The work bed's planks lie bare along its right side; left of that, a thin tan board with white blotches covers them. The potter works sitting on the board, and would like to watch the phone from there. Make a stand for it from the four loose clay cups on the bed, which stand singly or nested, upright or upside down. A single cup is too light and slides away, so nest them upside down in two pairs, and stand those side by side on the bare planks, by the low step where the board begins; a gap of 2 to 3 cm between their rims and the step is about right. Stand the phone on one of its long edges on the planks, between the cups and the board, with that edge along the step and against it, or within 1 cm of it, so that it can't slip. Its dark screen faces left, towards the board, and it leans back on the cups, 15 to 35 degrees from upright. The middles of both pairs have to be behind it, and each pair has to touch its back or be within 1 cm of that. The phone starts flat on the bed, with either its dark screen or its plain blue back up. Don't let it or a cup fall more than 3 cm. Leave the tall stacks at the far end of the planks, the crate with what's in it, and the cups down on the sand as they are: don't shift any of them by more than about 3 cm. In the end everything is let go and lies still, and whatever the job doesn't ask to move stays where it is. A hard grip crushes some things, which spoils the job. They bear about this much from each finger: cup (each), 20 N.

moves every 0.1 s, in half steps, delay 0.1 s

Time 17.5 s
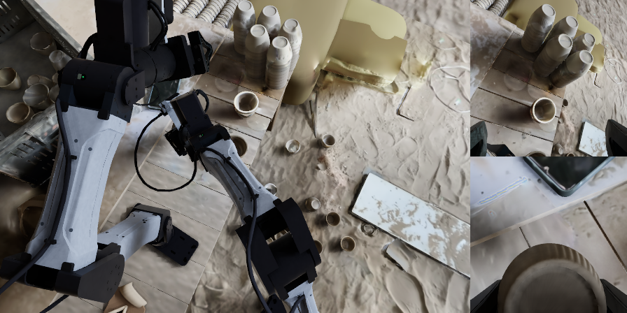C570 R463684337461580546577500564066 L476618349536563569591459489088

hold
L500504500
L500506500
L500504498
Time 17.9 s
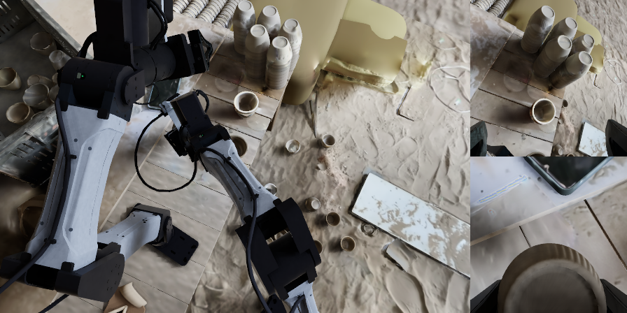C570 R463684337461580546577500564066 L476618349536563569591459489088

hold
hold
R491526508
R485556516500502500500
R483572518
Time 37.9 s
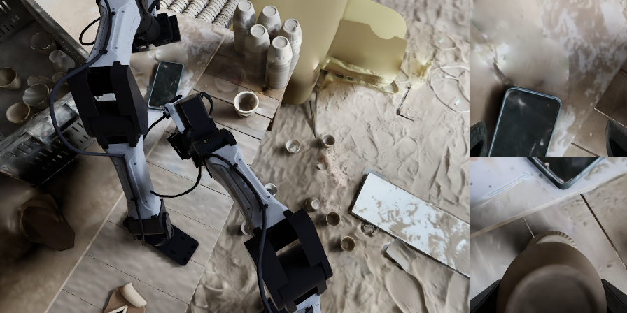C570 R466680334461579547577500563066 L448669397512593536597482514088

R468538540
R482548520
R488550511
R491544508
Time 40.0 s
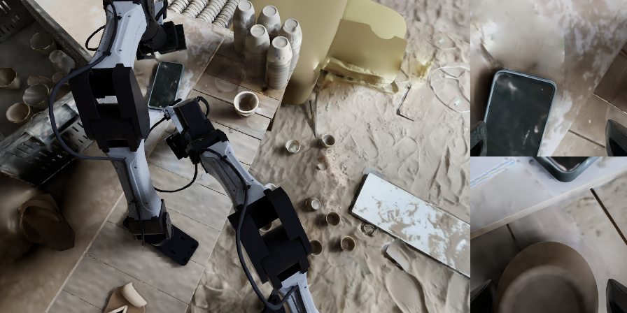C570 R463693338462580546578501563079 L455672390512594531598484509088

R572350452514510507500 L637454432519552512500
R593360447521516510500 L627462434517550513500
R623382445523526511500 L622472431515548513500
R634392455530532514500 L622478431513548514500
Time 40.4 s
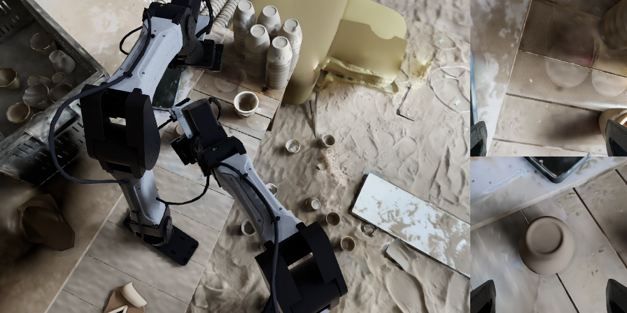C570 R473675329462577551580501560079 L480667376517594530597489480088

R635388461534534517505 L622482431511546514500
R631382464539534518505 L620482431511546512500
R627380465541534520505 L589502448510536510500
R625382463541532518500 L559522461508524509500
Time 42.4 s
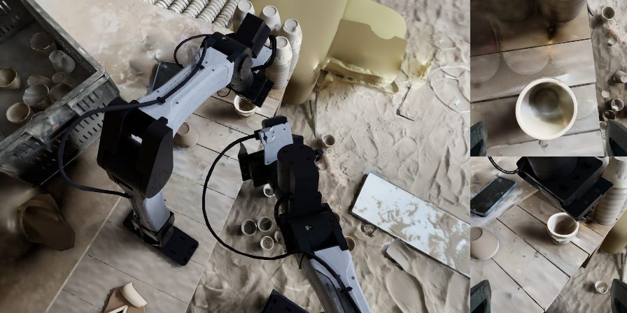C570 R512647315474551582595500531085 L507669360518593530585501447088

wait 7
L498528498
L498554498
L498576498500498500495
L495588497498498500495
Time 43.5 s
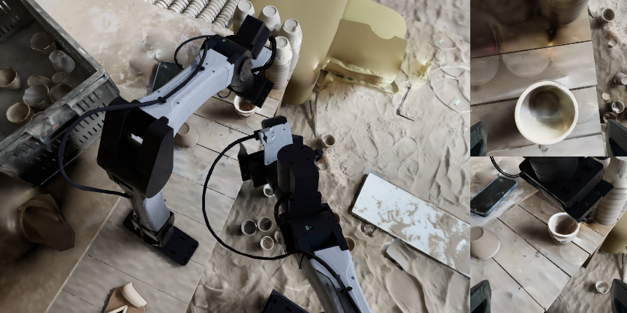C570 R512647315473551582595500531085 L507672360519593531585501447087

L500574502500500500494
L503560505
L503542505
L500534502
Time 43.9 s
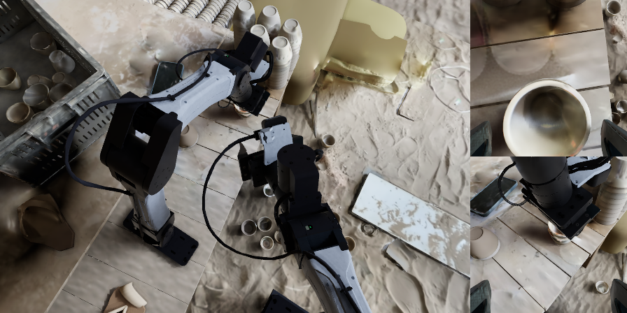C570 R512647315473551582595500531085 L506681359518594530585501447081

L498526500
L497524497
L494524493
L494524491
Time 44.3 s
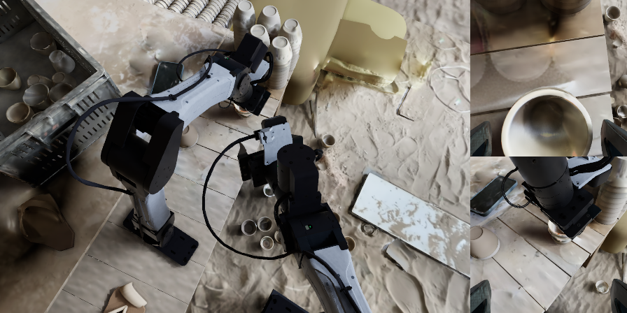C570 R512647315473551582595500531085 L507682361519593532585501447081

L494524491
L494524491
L494522491
L495514495
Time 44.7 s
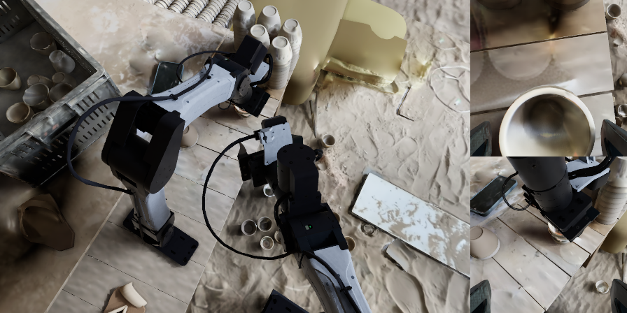C570 R512647315473551582595500531085 L507683360519593532585501447081

L498506498
hold
hold
hold
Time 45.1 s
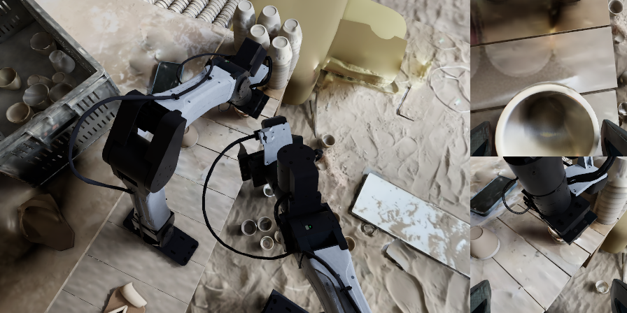C570 R512647315473551582595500531085 L506685359518593531585501447081

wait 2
L500500500500500500495
L500500500500500500495
L500500498500500500494
L500500500500500500494
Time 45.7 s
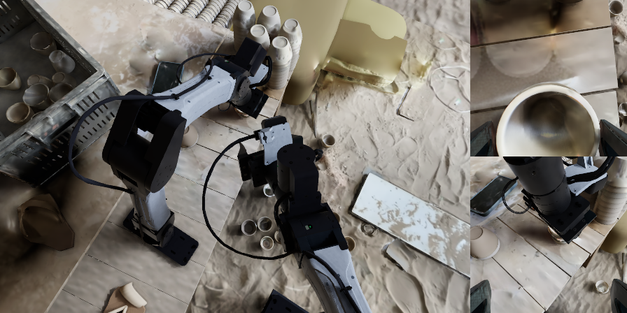C570 R512647315473551582595500531085 L506685360518593531585501447076

L500500500500500500494
L500498500500500500494
L500498500500500500494
L500498500500500500495
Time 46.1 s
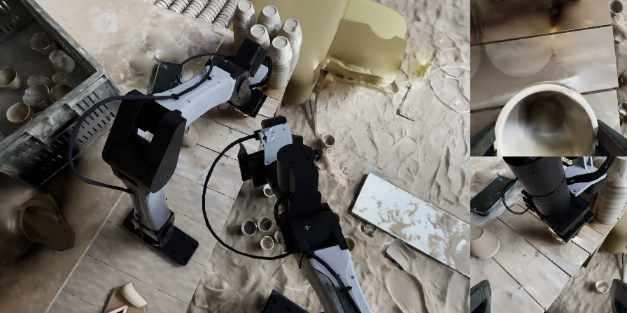C570 R512647315473551582595500531085 L506685359518593531585501447068

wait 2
L500480500500500500507
L500462500
L502454500
L503448503
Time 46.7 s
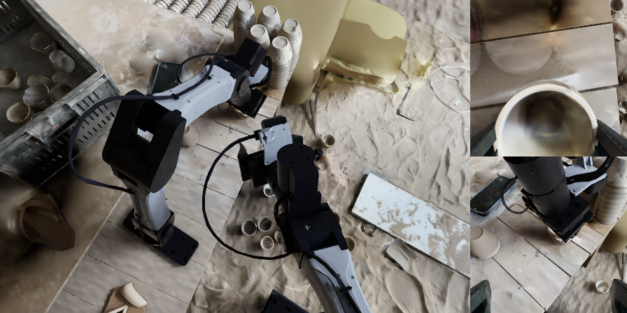C570 R512647315473551582595500531085 L506684359518594530585501447068

L503458503
L502466502
L502472502
L503470503505500497500
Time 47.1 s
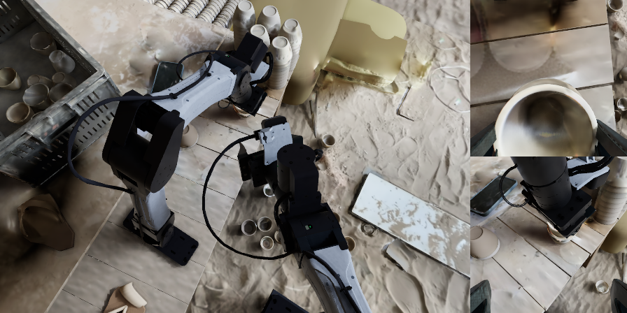C570 R512647315473551582595500531085 L506682359517594529585501447068

L506470507507500496500
L506470507507500496500
L506470507507500496500
L503472505505500497500
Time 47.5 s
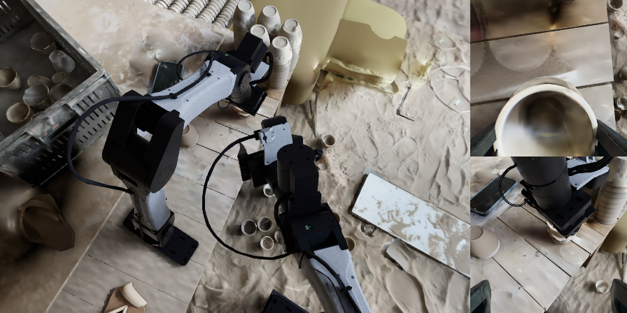C570 R512647315473551582595500531085 L506682359517594528585501447068

L503480503
L502492502
hold
L500506498
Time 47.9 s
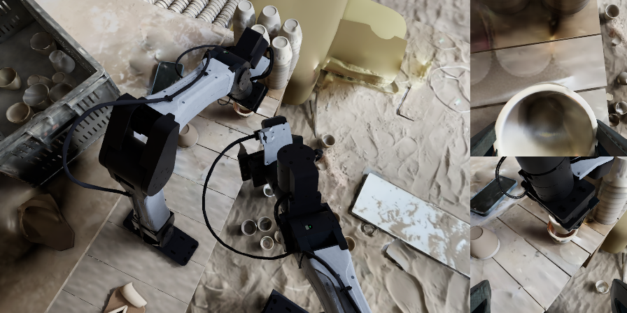C570 R512647315473551582595500531085 L506678360518593531585501447068

L500506498
L500506498
L500504500
L500504500
L500504500
L500504500
L500504500
L500504500
L500468500
L500432498
L498412498492492493500
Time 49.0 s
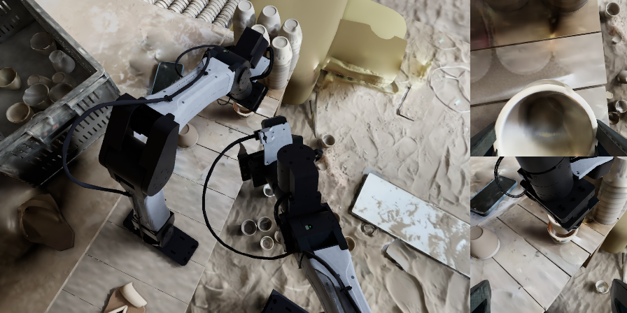C570 R512647315473551582595500531085 L506678360518594530585501447068

L491408494487486486500
L475436481468474476500
L465460473454464467500
L466476466444456459500
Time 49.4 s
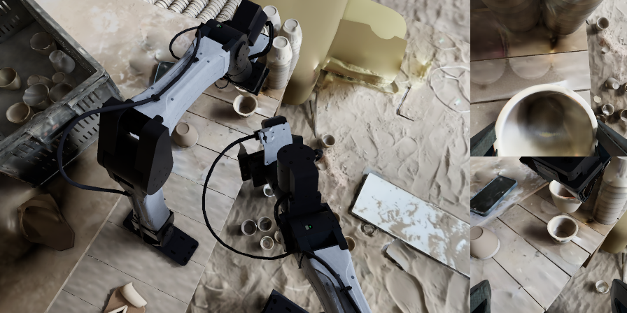C570 R512647315473551582595500531085 L506663362521593531587496451068

R500498500498500502500 L476482462439454454500
R496492509497494523500 L484484463436454448500
R490486521495490544500 L490484463435454446500
R486476530493484565500 L491484467433454445500
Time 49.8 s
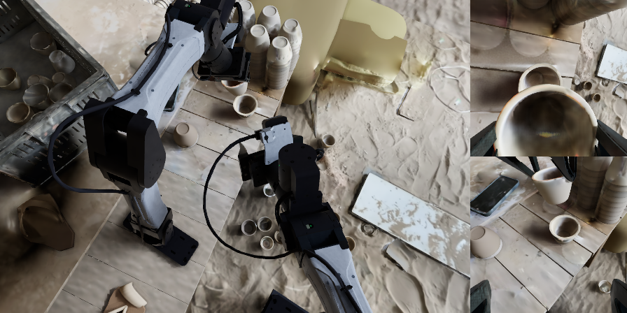C570 R512648316471551581595505532085 L498657360536592515592467481068

R475462534496480579500 L493482467433454445500
R465448536500474586500 L496478470434454442500
R459436537503472589500 L496474470434454442500
R456436550503472591500 L496472472434454440500
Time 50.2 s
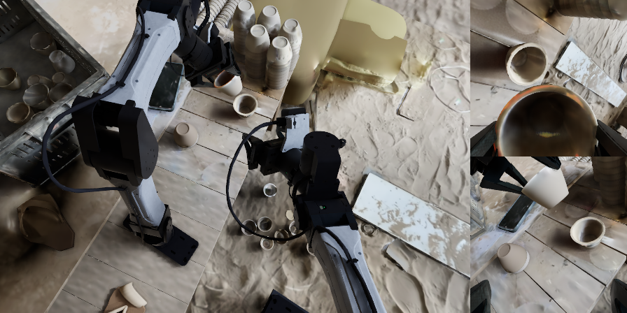C570 R512649320454545577588534533085 L493655359552585504585448511068

R454438563505472591500 L496474470434454440500
R453440584505472589500 L496476470432452441500
R455432598509474588500 L494474471432452439500
R459420605513476587500 L493462475436452438500
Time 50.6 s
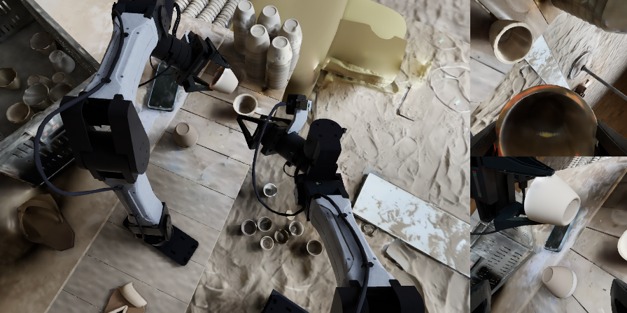C570 R507650330432524570561570536085 L489652357571571500564437544068

R465414602515478587500 L491452475438452438500
R469416582514480575500 L491444479444452438500
R473420563512482565500 L492438481446452438500
R478428529512486545500 L497444484456460446500
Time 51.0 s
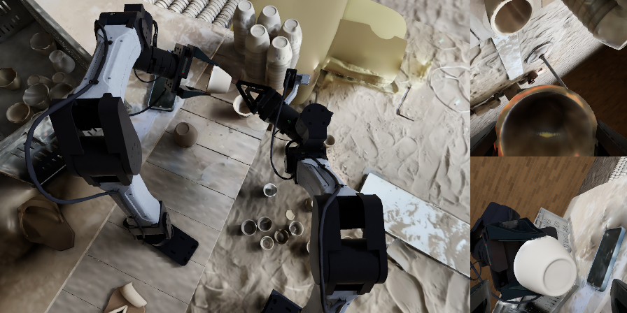C570 R503649350424494565525589537085 L485651355585553502534443575068

R486438509513490530500 L500450490465470452500
R493454497510494516500 L505460493476482464500
R496468499508496509500 L507468494484490473500
R495480503505498505500 L507474494490496480500
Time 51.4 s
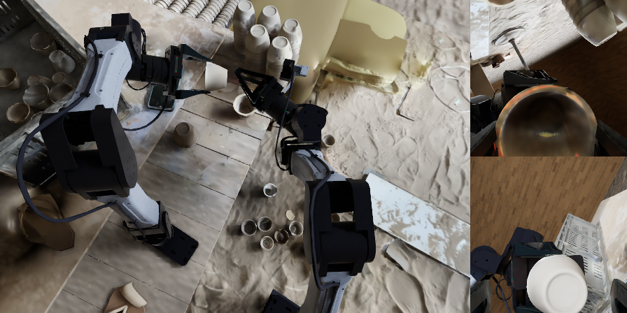C570 R500642353423478560506591541085 L483646354592539511509454588068

R495488503 L506478491492498481500
R495492503 L506480489494498483500
R497498503 L504480489494498483500
L504482491495498487500
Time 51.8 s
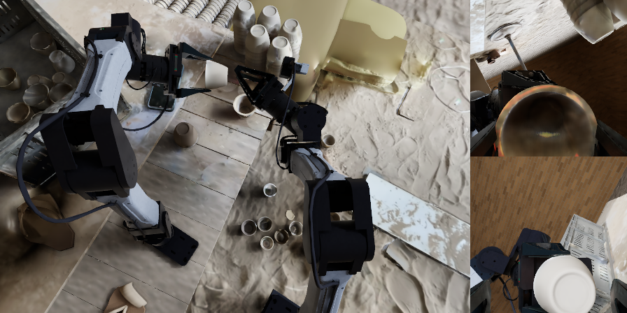C570 R500640353423476559504590543085 L484645354592537511507455589068

L503484493498500490500
L503490495499500494500
L501496496
hold
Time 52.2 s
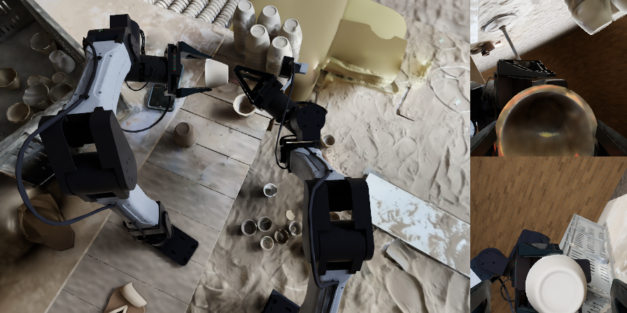C570 R500640353423475558504590543085 L484643353594531512504456590068

hold
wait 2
R478506503
R456510503500502498500
R434514506
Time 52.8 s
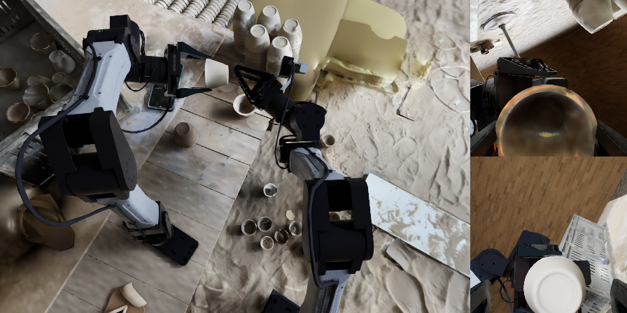C570 R498640353423475559504590543085 L484643353594531511503456590068

R428514505
R440512509498504498495
R457512511498506498495
R478510513498508498494
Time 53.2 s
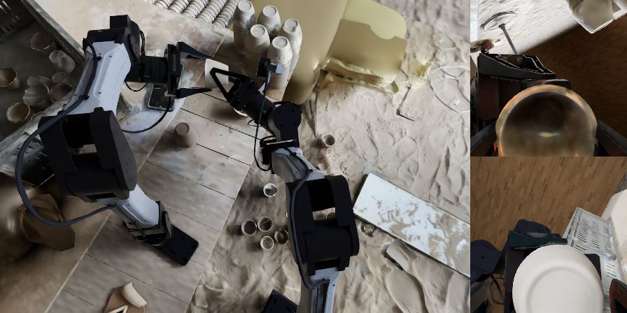C570 R486641353421475557503590544082 L484643353594531511503456590068

R488508513498506498500
R498508509498506498500
R501506506
R501506504
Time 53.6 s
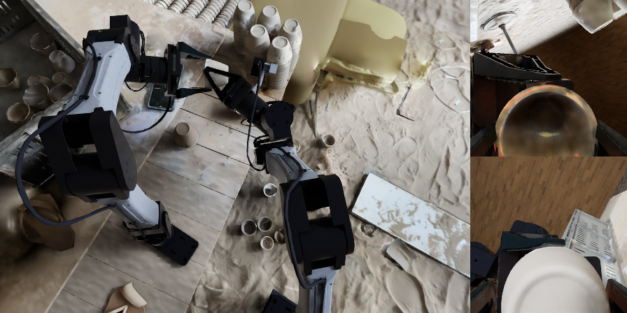C570 R484641354423475558504590544078 L484643353594531511503456590068

R500506502
R498506502498500498495
R498506502498500498495
R498504500498500498494
